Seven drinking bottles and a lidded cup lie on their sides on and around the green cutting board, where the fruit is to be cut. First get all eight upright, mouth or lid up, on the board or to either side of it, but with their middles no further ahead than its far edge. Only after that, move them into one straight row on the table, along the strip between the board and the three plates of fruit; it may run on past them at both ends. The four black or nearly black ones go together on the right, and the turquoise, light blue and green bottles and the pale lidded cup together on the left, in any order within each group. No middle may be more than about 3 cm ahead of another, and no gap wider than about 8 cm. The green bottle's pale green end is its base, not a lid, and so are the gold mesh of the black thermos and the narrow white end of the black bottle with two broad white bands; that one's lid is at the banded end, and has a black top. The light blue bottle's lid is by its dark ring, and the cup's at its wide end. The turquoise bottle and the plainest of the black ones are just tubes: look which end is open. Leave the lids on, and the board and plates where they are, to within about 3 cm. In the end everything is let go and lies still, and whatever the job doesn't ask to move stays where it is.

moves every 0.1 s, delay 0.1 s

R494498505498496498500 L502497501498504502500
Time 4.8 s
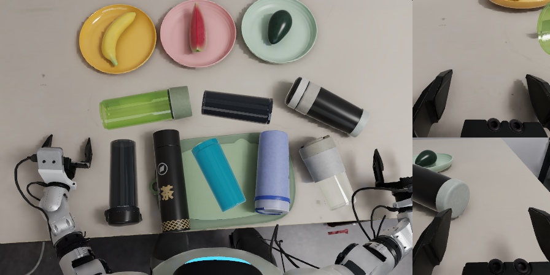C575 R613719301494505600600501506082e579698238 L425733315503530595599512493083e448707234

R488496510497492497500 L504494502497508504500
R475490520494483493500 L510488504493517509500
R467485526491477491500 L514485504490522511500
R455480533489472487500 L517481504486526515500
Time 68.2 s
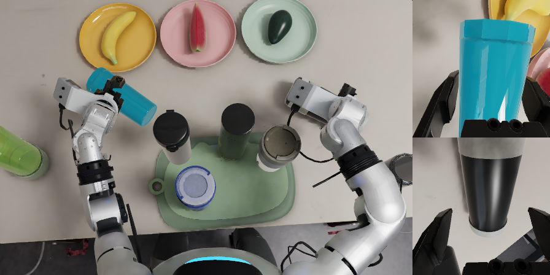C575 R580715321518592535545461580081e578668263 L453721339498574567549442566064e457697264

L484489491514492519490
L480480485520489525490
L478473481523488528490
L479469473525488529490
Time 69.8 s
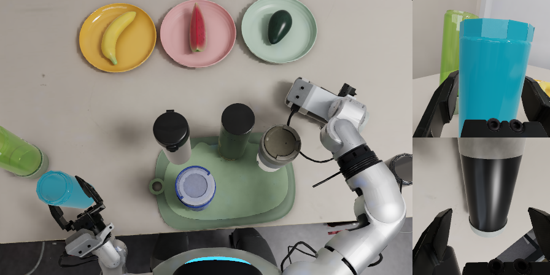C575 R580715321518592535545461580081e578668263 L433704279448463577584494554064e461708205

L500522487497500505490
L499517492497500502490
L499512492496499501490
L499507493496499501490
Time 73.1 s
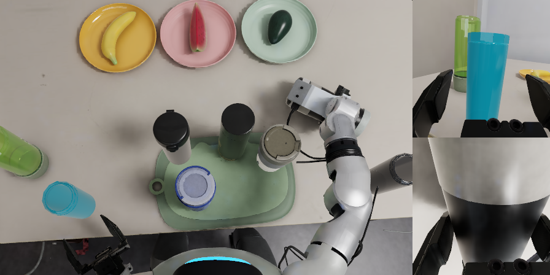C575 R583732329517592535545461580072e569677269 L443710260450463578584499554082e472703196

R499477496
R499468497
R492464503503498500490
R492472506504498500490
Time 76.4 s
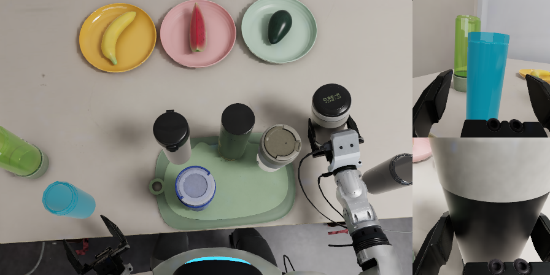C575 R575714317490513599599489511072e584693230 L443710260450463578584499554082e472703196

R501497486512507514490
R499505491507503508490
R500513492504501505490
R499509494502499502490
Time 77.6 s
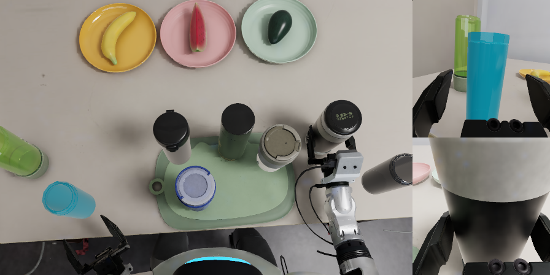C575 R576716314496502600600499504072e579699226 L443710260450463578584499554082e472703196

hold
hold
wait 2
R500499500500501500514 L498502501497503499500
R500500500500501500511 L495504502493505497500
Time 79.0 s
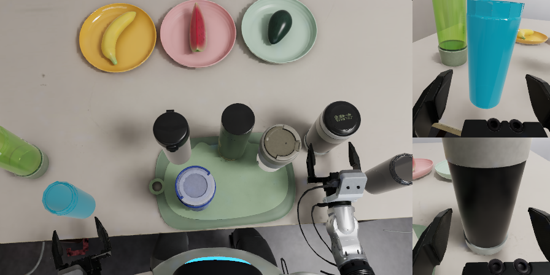C575 R577717300497504600600501503082e580695216 L437715262470499595595500530082e451686192

R500482481503499499500
R500483487
R500488494
R500495496
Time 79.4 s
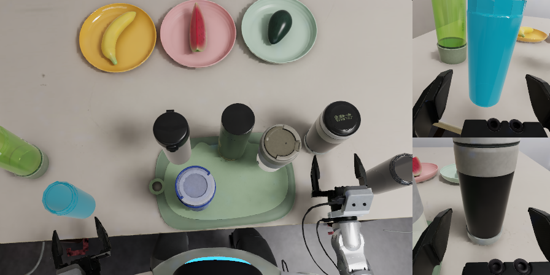C575 R576711295496501600600499504082e581691211 L437716262470500595595500530082e450686192

R501500498
R501501498
R500502497
R500502497
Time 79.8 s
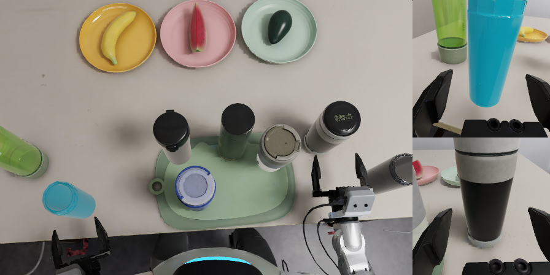C575 R576710295496500600600499504082e581690210 L437716262470500595595500530082e450686192

R500502498
hold
hold
L498500509
L496500518
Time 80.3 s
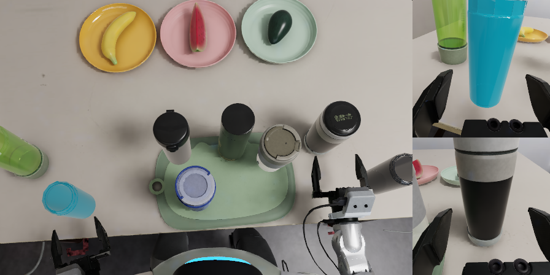C575 R576710295496500600600500504082e581690210 L437716263470500595595500530082e450686193

L494500525
L493501526
L493501525
L492501524
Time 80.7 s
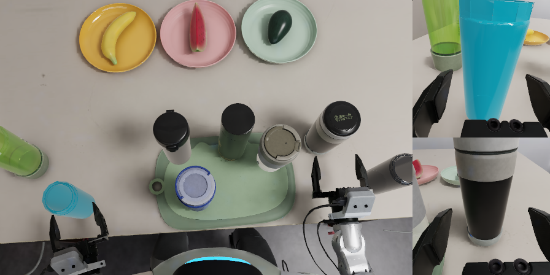C575 R576710295496500600600500504082e581690210 L435716272471499596596500529082e446689197

L492500521
L493499519
L495500511
L497499506
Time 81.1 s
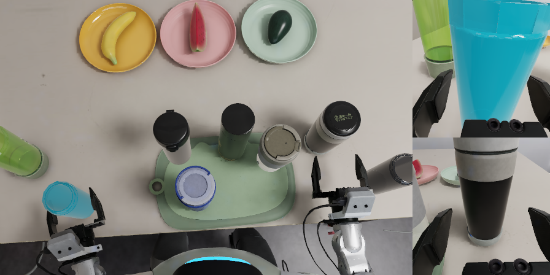C575 R576710295496500600600500504082e581690210 L433716278470500596596500530082e444691201

L498499502500499500460
L499498501500500500460
L500497501501500500460
L500497501501500500460
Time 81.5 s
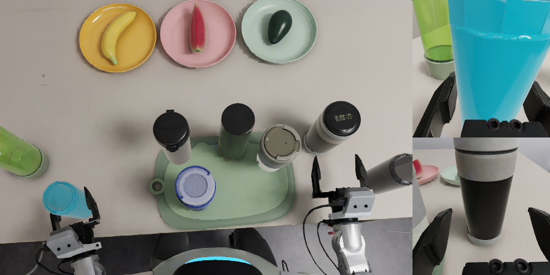C575 R576710295496500600600500504082e581690210 L433716279470501595595500530064e444691202

L500497501501500500460
L500498501501500500460
L500492501
L500487500
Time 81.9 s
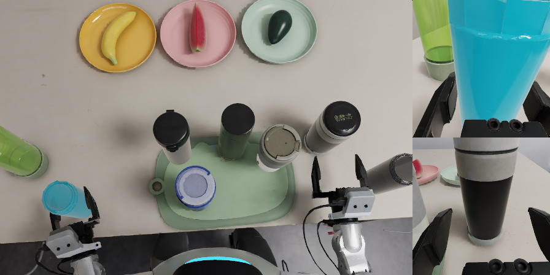C575 R576710295496500600600500504082e581690210 L433716279470500595595500530064e443690201

L501484500
L500484501
L500489501
L500495501
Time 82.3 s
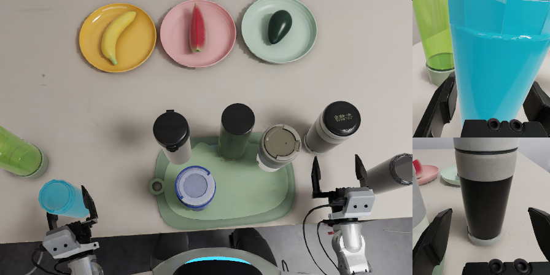C575 R576710295496500600600500504082e581690210 L433710279470500595595500530064e442687201

hold
hold
hold
L500498511501501500490
L500497522
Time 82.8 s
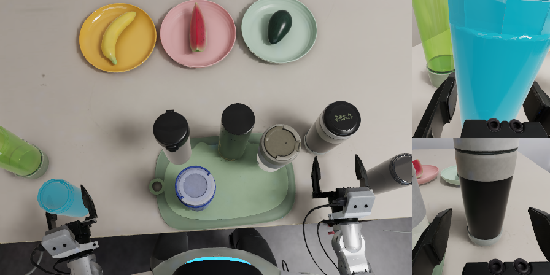C575 R576710295496500600600500504082e581690210 L433710280470500595595500530064e441687202

L500497542501503501490
L500499554500504501490
L500503563498503501490
L500506564496502500490
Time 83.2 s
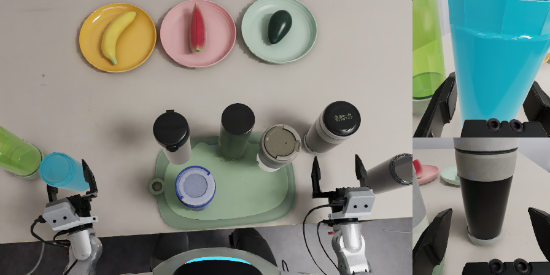C575 R576710295496500600600500504082e581690210 L434707298474496597597499526064e439693214

L501509565495501500490
L501510564495501500490
L502510560496500500490
L501512554495499501490
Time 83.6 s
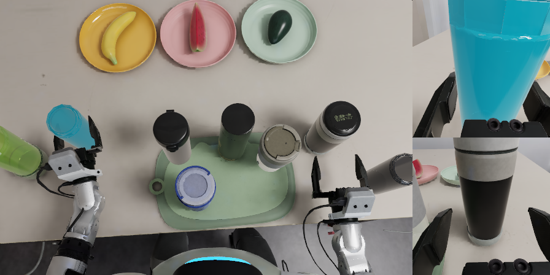C575 R576710295496500600600500504082e581690210 L436708322477498597597498523064e441700233

L501514540496498501490
L500517528497499502490
L499517515
L499514509
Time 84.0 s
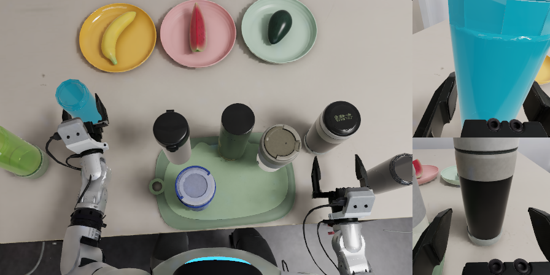C575 R576710295496500600600500504082e581690210 L436715333475503597597498525064e446703244

L500505505
L500501503
L502501502
L502501502
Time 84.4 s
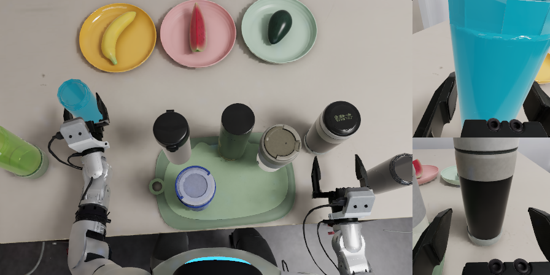C575 R576710295496500600600500504082e581690210 L436716334475500597597499525064e448704246

L502501502
L502501502
L502501502
L501501502
hold
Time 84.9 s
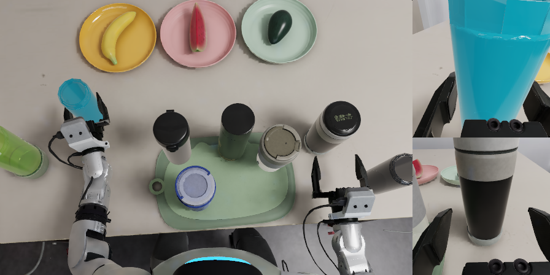C575 R576710295496500600600500504082e581690210 L436716334475501597597500525064e448704246

hold
hold
hold
R499500510 L501501500500500500520
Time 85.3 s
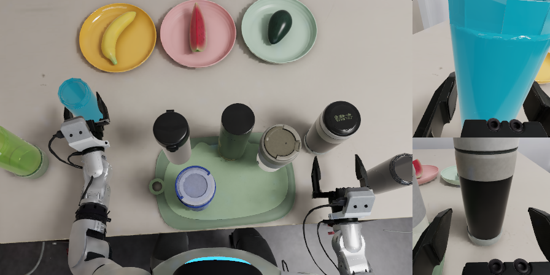C575 R576710295496500600600500504082e581690211 L436716334475501597597500525064e448704247

R498501521 L501501500499500500520
R497503529 L501500500500500500517
R498505530 L499493500
R499505529 L500493491
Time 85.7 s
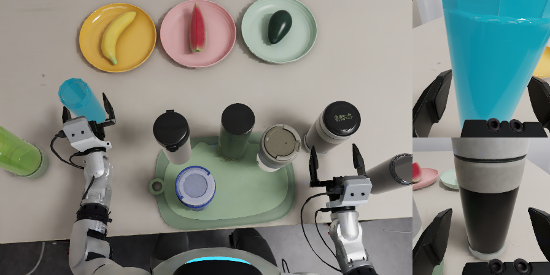C575 R575710304496499600600500504082e581693217 L437718334476503597597500524082e448704245

R500504528 L503495482
R500503525 L508495467
R500503522 L511493458
R500502514 L505491452504503498500
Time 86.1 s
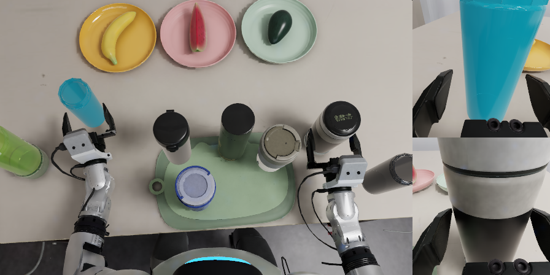C575 R575711312497500600600500503082e581696223 L437719325475504597597501525082e446704238

R500501507 L497490453506505496500
R500499502500499500460 L484487448508505494500
R499497502501499500460 L476488442507505494500
R500496503501500500460 L468483442507502496500
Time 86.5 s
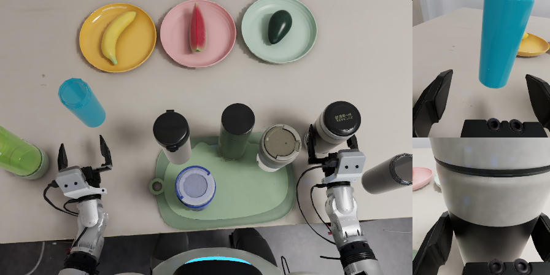C575 R575712314496502600600500504074e581697225 L434719303481502598598496519082e441699220

R500496503501500500460 L463481446506500497500
R500497502501500500460 L458478460504498500500
R500497501 L454478470502498502500
R500491501 L449478484500497504500
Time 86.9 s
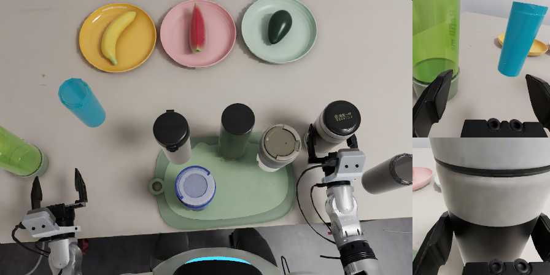C575 R575712314496502600600500504073e581697225 L424714289483499599598494517082e439691209

R500485501 L445478491498497505500
R499480501 L454482497497497504500
R499476501 L463487497497497502500
R499478502504500501490 L478493497498498501500
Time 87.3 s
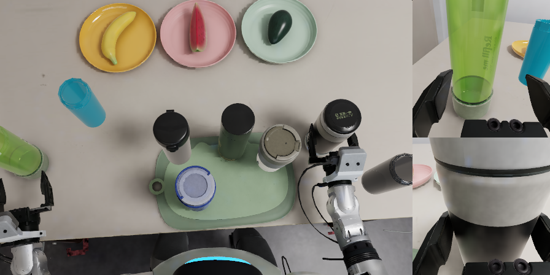C575 R575710314496505600600500504073e582695225 L409706287483499599599499517082e436685210

R500485501504500501490 L486497496
R500489501503500500490 L492500496
R500490501504500500490 L493500497
R500490501504499500490 L494500497
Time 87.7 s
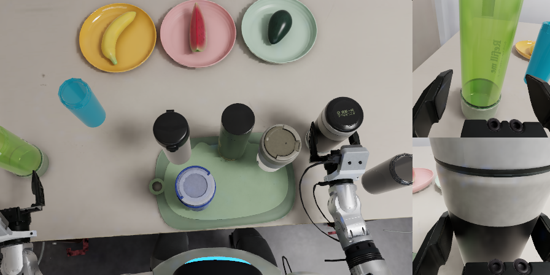C575 R575709314496505600600500504073e583694225 L407706287483499599599499517082e435684211

R500489501504499500490 L494500497
R501490501504500499490 L495500497
R501494501 L496499498
R499497500 L498500499
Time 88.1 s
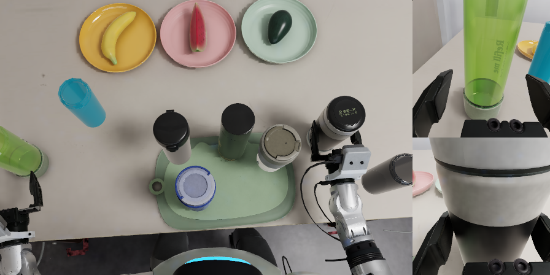C575 R575707314496503600600500504073e583694225 L405706286482500598598500518082e435684211

R499498500
R498499500
hold
hold
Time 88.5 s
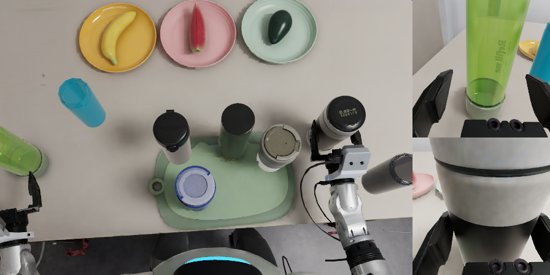C575 R575706314496501600600500504073e583694225 L405706286481500598598500519082e435684211

hold
hold
R500497510500499500490
R499495519500497500490
R499497537499496501490
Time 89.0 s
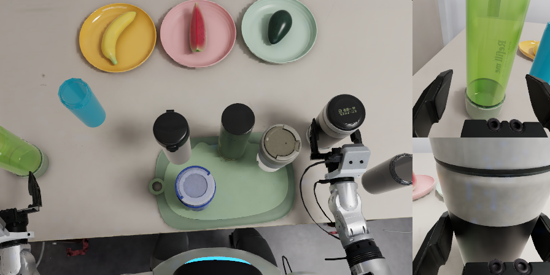C575 R575705316495500600600499505073e583694227 L405706286481500598598500519082e435684211

R498503547497496501490
R498508549496496501490
R498513544495497500490
R499521530495499499490
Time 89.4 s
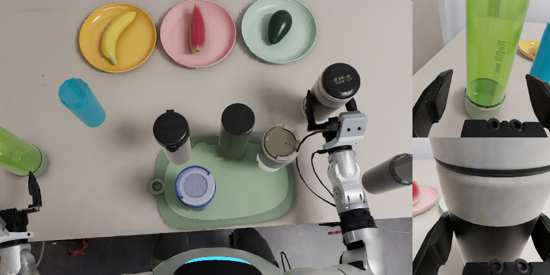C575 R572703334489499599599501511073e579697242 L405706286481500598598500519082e435684211

R499523520496500498490
R501523510
R501519506
R500510503
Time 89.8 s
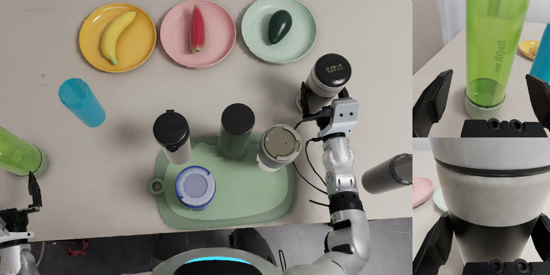C575 R572710339489503599599501511073e574698249 L405706286481500598598500519082e435684211

R499502502
R498499502
R497499503
R497499503
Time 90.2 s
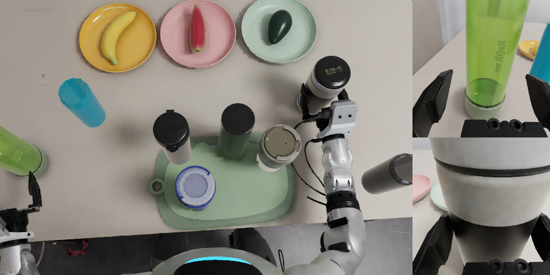C575 R572712339489502599599500511073e573699250 L405706286481500598598500519082e435684211

R498499502
R498499502
R499499501
hold
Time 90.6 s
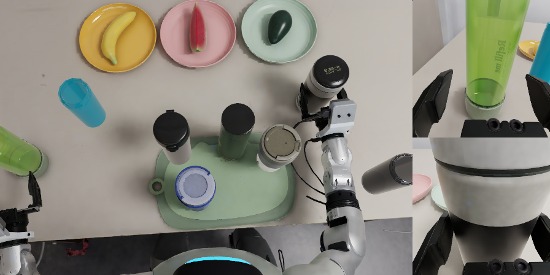C575 R572712339488502599599500512073e573699250 L405706286481500598598500519082e435684211

hold
hold
R500499500500500501514 L499500510
R500499500500500501510 L498500519
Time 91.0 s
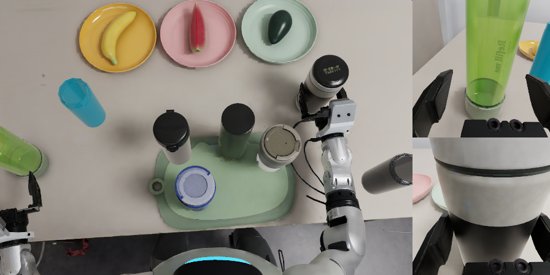C575 R572712339488502599599500512074e573699250 L405706287481500598598500519082e435685212

R500499500500500501508 L497502526
R501508499497500500500 L497504526
R502510488496500500500 L496505525
R503509477497500500500 L495504524
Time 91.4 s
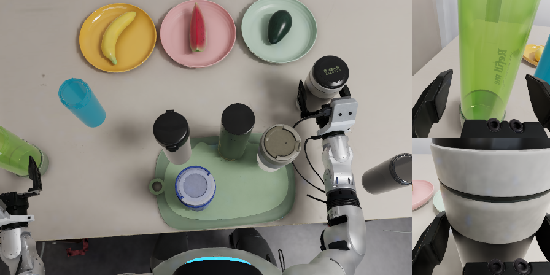C575 R572710339488501599599500512082e574698247 L404705297481499598598499519082e434687218

R502504458 L495504522
R503499446501499502500 L496504520
R502498435503496506500 L497504511
R502499431504495509500 L499503504
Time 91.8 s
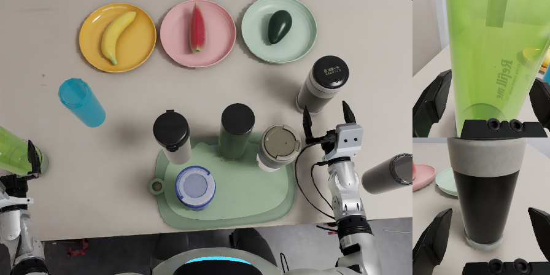C575 R575714320487504599599501513082e579697232 L402706304481500598598499519082e434689224

R504501428503496510500 L501503500499500500460
R506499428503497509500 L502500501500500500460
R512499429500500507500 L502500501500500500460
R518498429499502505500 L502500501500501500460
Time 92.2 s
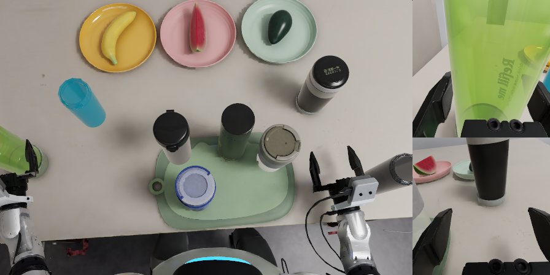C575 R576717297483503599598511516082e581693214 L402707304480501598598500520072e434689225

R527496436497504501500e492472458 L502500501500501500460
R533495443495506498500e492472466
R542490459493506495500 L501494501
R548489470492506493500 L501488501
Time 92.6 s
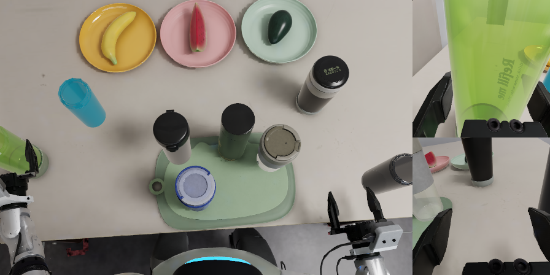C575 R586715274487508599599513512082e580683201 L402707304481501598598500519072e433689224

R555486485491506491500 L500484500
R559486493490506490500 L498479501
R549488499491505492500 L498480502504499500490
R539492499493506495500 L498484503504499500490
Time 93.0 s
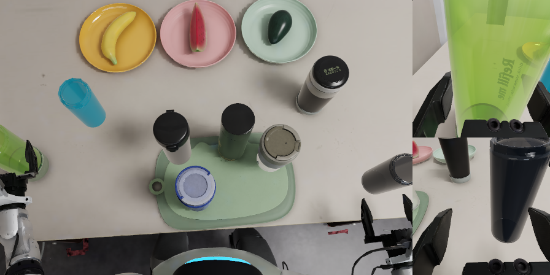C575 R602708274490516598600502509082e583675202 L403704304482504598598500518072e433686223

R524498495495505497500 L498489502503499500490
R515502493496504499500 L497490501503499500490
R509504492497503499500 L498490501503499501490
R507504492497503499500 L498490502503499501490
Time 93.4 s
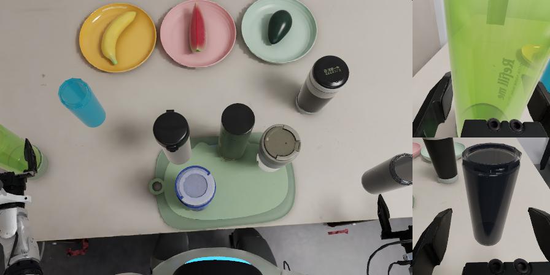C575 R607707274493518598600501507082e584673204 L403703304481504598598500519072e432685223

R506503493497502499500 L498493501
R506503493497502499500 L499495501
R505503495498502499500 L499497500
R504502496
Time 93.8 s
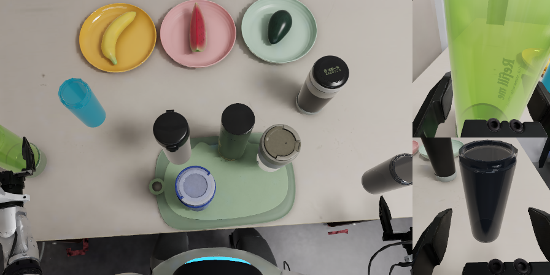C575 R608707273494520598600500506082e584673204 L403702304481502598598500519072e432685223

R502502497
R501501498
hold
hold
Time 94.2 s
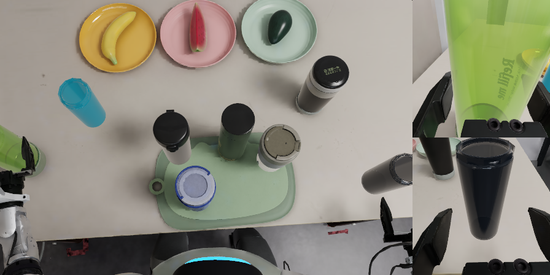C575 R608708272495521598600500505082e584672203 L403701304481501598598500519072e432685224

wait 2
L501498507
L502496515501501500490
L505497527
L507503534
L510508541497499500490
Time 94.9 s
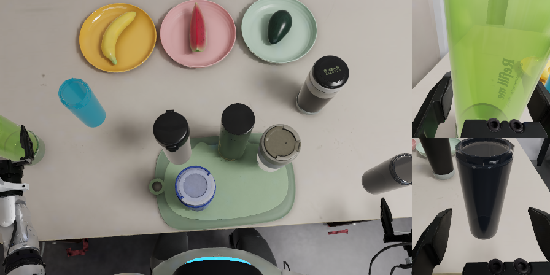C575 R608708272495521598600500505082e584672203 L403697311481497598598499519072e432687228

L511512544496498500490
L512514541495498500490
L512515536495498501490
L510520526495498501490
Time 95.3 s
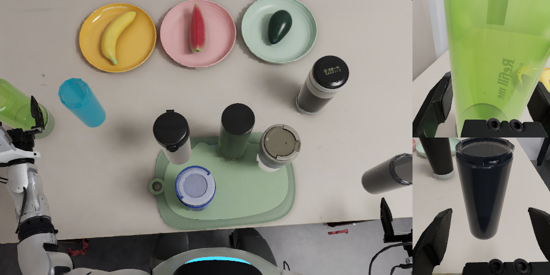C575 R608708272495521598600500505082e584672203 L407698328479498598598498521072e436691242

L508522519496499501490
L506523511496500501490
L506519507
L506510504
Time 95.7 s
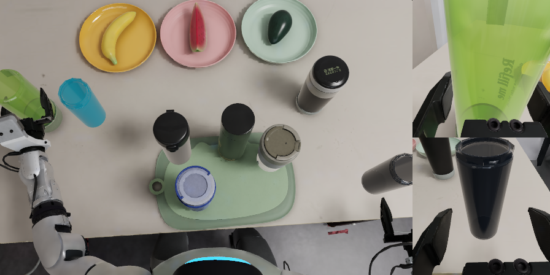C575 R608708272495521598600500505082e584672203 L408705332476501597597498524072e440693249

L506504504
L508502504
L508502504
L509502505
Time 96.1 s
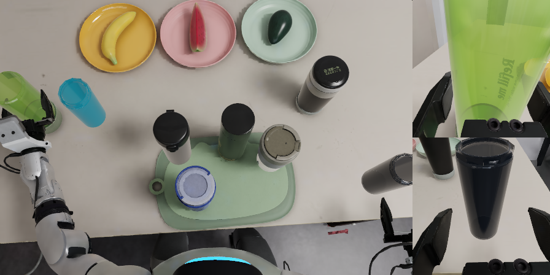C575 R608708272495521598600500505082e584672203 L407706332475501597597499525072e441694250

L509502505
L507502504
L505501502
L503501501
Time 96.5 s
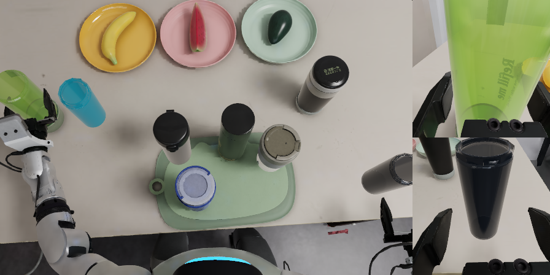C575 R608708272495521598600500505082e584672203 L409706333477501597597499523072e441694250

L502501501
hold
hold
hold
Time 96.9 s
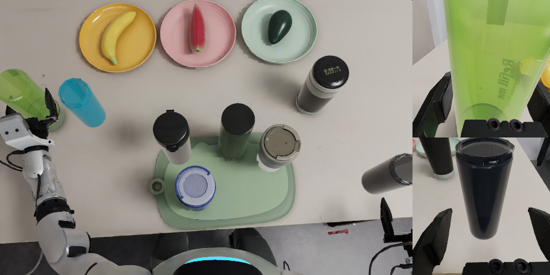C575 R608708272495521598600500505082e584672203 L410706333478501598598499522072e441694250

hold
R498503509 L499501500500499500514
R497505518 L500501500500499500511
R495508524 L500501500500500500510
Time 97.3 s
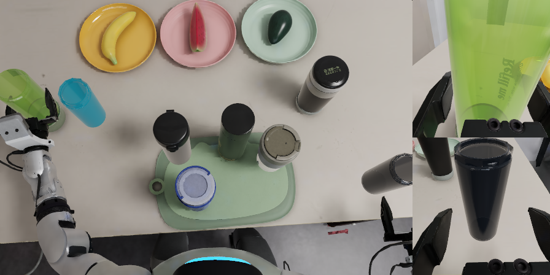C575 R608708274496520598600500505082e584673204 L410707333478501597597499522077e441694250

R494510525
R495510524 L503500490
R496510524 L505499481
R498509522 L510496468
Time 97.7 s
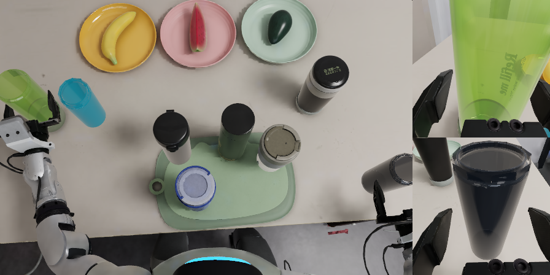C575 R606710284495519598600501505082e586677209 L410709329478504597597501522082e439694245

R499507520 L513492461503501499500
R499505512 L524493463504508499500
R499504505 L531487472506513500500
R499501502499499500460 L545491475506522501500
